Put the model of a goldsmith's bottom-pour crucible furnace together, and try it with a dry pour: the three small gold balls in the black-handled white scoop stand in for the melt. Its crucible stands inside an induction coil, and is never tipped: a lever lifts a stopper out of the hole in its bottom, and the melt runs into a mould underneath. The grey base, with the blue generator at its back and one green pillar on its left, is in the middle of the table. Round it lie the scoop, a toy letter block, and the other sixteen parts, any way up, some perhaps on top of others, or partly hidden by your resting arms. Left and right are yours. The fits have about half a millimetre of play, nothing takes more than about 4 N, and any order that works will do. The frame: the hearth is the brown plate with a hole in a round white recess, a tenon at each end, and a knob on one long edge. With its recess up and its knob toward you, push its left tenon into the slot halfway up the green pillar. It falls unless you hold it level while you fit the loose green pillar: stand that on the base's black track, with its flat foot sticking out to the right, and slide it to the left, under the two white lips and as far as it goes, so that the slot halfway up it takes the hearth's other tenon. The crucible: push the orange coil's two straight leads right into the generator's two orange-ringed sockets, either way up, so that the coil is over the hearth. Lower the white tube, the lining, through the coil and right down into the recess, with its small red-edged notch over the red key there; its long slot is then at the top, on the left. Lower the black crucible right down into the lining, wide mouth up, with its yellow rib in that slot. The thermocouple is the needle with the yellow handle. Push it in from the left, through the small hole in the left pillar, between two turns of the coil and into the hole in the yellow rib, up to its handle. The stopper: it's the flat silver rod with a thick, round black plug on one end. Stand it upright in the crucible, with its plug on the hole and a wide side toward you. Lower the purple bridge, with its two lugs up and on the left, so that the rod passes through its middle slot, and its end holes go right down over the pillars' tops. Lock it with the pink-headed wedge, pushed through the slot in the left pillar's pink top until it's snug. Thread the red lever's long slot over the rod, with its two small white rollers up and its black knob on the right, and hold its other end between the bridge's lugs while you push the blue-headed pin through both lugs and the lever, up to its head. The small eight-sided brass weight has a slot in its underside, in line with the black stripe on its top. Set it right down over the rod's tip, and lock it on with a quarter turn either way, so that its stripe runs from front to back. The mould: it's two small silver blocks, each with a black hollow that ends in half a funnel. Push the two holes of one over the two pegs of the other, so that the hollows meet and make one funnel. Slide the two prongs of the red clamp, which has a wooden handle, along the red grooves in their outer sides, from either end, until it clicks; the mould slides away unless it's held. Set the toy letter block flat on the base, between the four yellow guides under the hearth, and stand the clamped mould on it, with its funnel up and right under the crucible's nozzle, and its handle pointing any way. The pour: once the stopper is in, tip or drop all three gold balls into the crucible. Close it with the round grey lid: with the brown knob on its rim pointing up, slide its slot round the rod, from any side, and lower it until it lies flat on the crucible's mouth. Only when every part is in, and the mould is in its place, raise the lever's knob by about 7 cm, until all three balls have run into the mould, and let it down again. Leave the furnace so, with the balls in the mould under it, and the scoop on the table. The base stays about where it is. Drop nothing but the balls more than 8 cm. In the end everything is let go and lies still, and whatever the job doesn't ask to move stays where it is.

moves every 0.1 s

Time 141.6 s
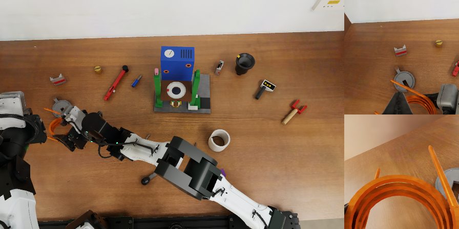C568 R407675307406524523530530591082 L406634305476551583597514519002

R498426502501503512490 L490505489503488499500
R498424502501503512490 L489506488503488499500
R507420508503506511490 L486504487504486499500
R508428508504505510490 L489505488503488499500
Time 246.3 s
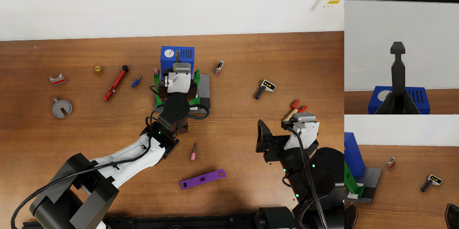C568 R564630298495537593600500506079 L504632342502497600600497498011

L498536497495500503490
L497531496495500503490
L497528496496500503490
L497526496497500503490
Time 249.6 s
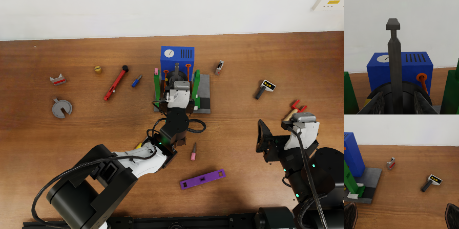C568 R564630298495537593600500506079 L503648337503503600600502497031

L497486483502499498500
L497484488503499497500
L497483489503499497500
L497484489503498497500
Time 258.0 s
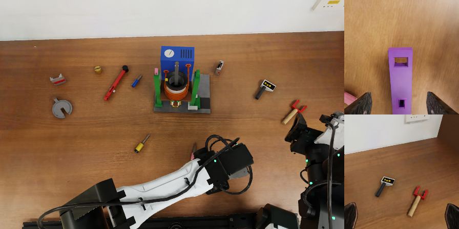C568 R590631299530535589595500468079 L533680270522597507526501404055

L504515500
L503516500
L501515499
L501509499
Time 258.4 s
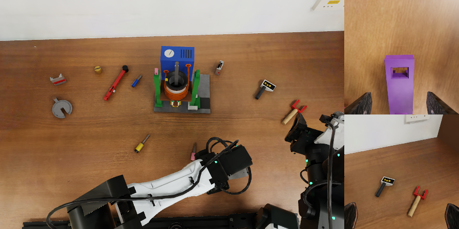C568 R590631299530535589595500468079 L534685270522597507526501403055

L501506499
L502506500
L502508500
L501509500
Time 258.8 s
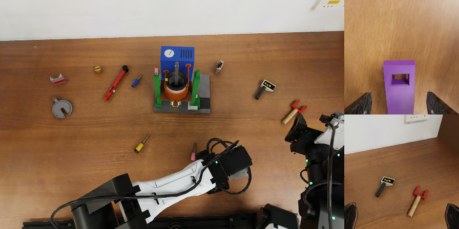C568 R590631299530535589595500468079 L535687270522597507526501403055

L501507499
L501505499
L501504499
L500503499
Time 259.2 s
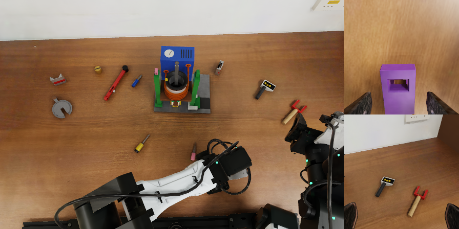C568 R590631299530535589595500468079 L535689270522597507526501403055

L500502499
hold
hold
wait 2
L500500500500499499460
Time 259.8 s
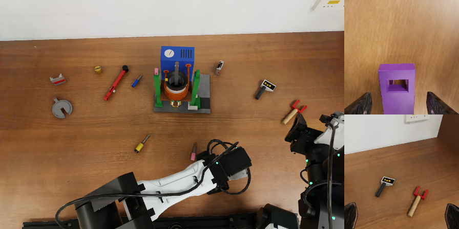C568 R590631299530535589595500468079 L535689270522597507526501403045

L500500500500499499460
L499500500500499500466
L499499500500499500474
L499499500500499500474
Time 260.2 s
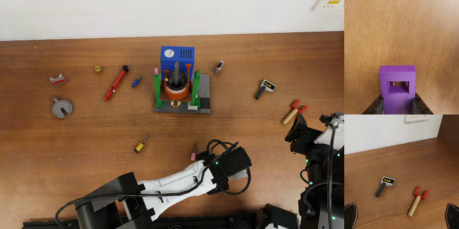C568 R590631299530535589595500468079 L535690270522597507526501403026

L499499500500500500474
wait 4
L499494500
L499489500
L501478503500499498490
L505466506500498496490
L520459515501496487490
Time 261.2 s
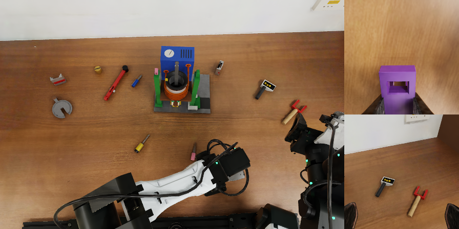C568 R590631299530535589595500468079 L532689268518598504527499404026

L536453524502494478490
L542450532503493473490
L542449534502492472490
L531457524502495479490
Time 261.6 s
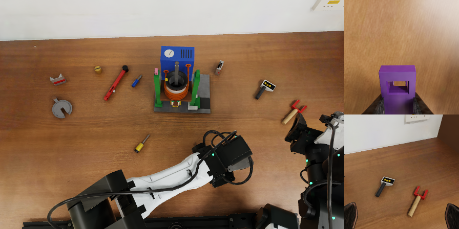C568 R590631299530535589595500468079 L541682275537593506533493406026

L529454523501495478490
L531449526502496475490
L527452525503496478490
L523450525502496479490
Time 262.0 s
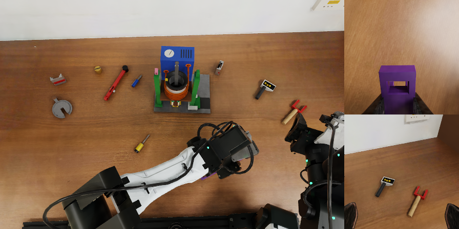C568 R590631299530535589595500468079 L548676281552585508536487408026

L525446526503497477490
L523448525503497479490
L520443526504498478490
L522437527505498476490
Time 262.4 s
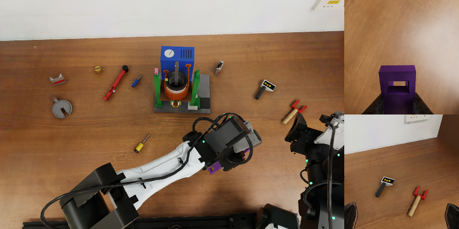C568 R590631299530535589595500468079 L553670287565576511537481409026

L519439525505499477490
L516436525505499477490
L515432526506499476490
L513435523506500478490
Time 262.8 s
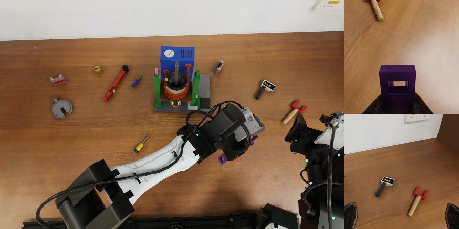C568 R590631299530535589595500468079 L557661294577562514535476410026

R492500500501498501461 L509432522506500478490
R484499499502495501461 L508428523507501477490
R482499499502494501482 L507430521508501478490
R473499495503491501500 L504428521508501478490
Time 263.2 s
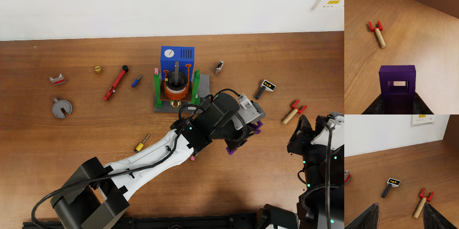C568 R586630299525533591596501473040 L559651300586548516532473409026

R464501493503488502500 L502425519509502478490
R461501491504487502500 L500425518509502478490
R462500488504487503500 L497422517511503478490
R463501485504487504500 L494420516512503478490
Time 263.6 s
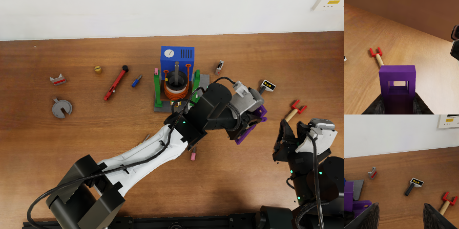C568 R574630297510530595599504488040 L559642305593534517527472408026

R468500486504488504500 L493425513511503480490
R472501486504489504500 L493432510510503483490
R476503486503490504500 L494440506509503486490
R478503486502491504500 L495445504509502488490
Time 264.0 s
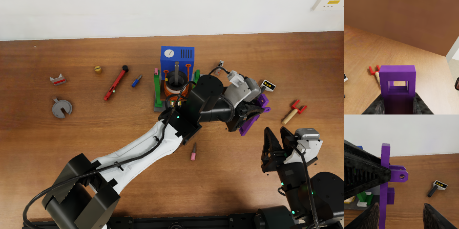C568 R562629292491525597599508507040 L558632308597520516522473406026

R484502489502493503500 L495448504509501489490
R488503496502495502500 L495451504509501490490
R491504501501497502500 L495454504509500492490
R491504503501497502500 L495456504509500492490
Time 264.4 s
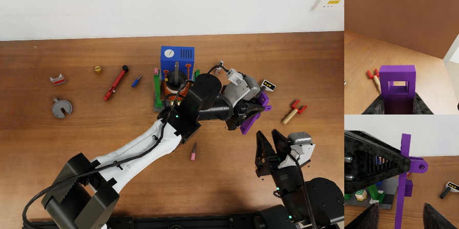C568 R557630290484522596598511514040 L558630308597518515520473406026

R492502504501497502500 L496456504509499492490
R495504506 L496456504508499493490
R496505507 L496457504508499493490
R497507508 L496462503507499494490
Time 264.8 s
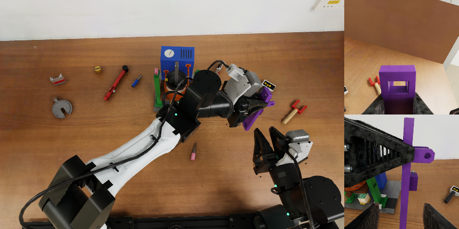C568 R556629292482520596598511515040 L558625309598514516519475405026

R497507507 L497477501505500496490
R498506504 L499494501
R498505502 L501504501
R498503501 L501506501
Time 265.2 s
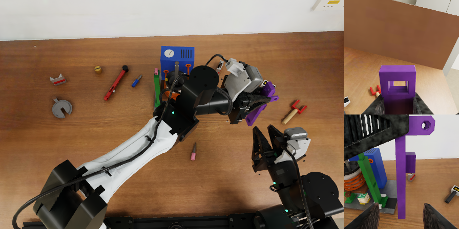C568 R556630293482520596598512516040 L557618309598509517518479404026

R498503501 L501505501
R498503501 L501505501
R499503501 L501505501
R499503500 L501505501
R499502500 L501505501
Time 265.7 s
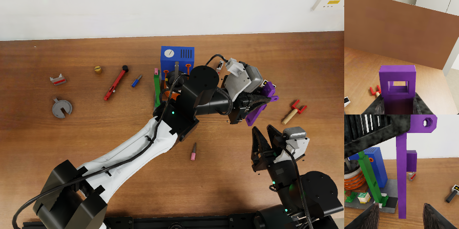C568 R555631294482521596598512516040 L557618309598509517518479404026

L501505501
L501505501
L501505501
L501505501
L501505501
L501505501
L501504501
L500502500
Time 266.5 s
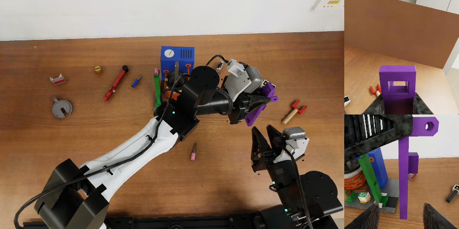C568 R555631294481521596598512516040 L557619309598510517518479404026

hold
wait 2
R499501505500501499500
R499503511
R498506518
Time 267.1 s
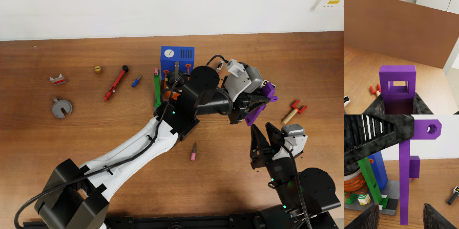C568 R555631296481521596598512516040 L557619310598510517518479404026

R498508519
R499508518499500498500
R500505513
R499503510
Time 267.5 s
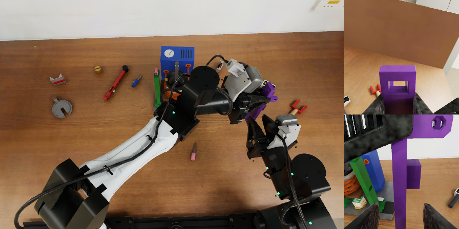C568 R554634302483522596598512515040 L557619310598510517518479404026

R498501508
R498501508
R498502508
R499502508
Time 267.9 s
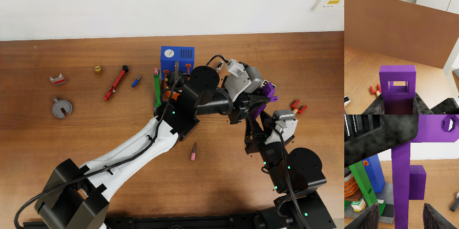C568 R554634305482522596598511516040 L557619310598510517518479404026

R499501505
R500500503
R500499503
R500498502
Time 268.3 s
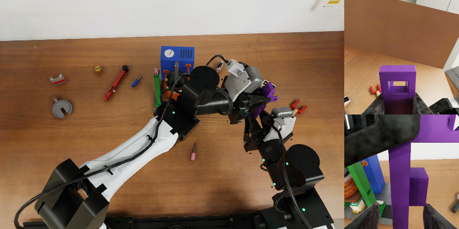C568 R553635307482522596598511516040 L557619310598510517518479404026

hold
R500498500
R500498500
R500498500
hold
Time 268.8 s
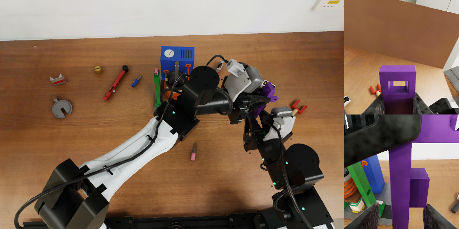C568 R553635307482522596598511516040 L557619310598510517518479404026

R500499500500500499460
R500499500500500499460
R500499500500500500486
R500498500500500500491
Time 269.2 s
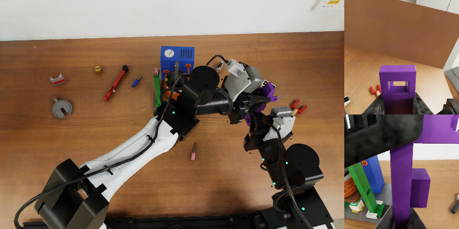C568 R553635307482522596598510516010 L557619310598510517518478404026

R500499500500500500491
R500499500500500500491
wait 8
R500498500
hold
R500498500
R500498500
R500498500
R500498500 L500499500500500500514
R500498500 L500499500500500500512
R500498500 L500499500500500500510
R500495500
